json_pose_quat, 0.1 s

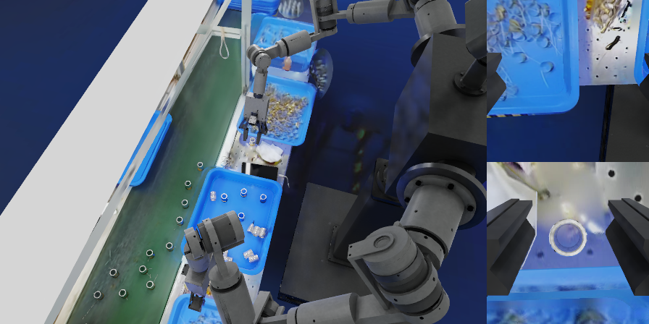R 478 -195 47, 0 35 -94, 100 0 0, 43. L 406 476 279, 2 -1 -100, 2 -100 1, 74. Camera 238 678 1275, 16 -52 -84, -95 -30 0
{"right": {"position": [0.478, -0.195, 0.047], "rotation": [0.124, -0.694, -0.698, -0.125], "gripper": 0.043}, "left": {"position": [0.406, 0.476, 0.279], "rotation": [0.005, 1.000, 0.009, 0.010], "gripper": 0.074}}

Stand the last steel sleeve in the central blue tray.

{"right": {"position": [0.478, -0.195, 0.036], "rotation": [0.121, -0.695, -0.698, -0.123], "gripper": 0.044}, "left": {"position": [0.408, 0.476, 0.280]}}
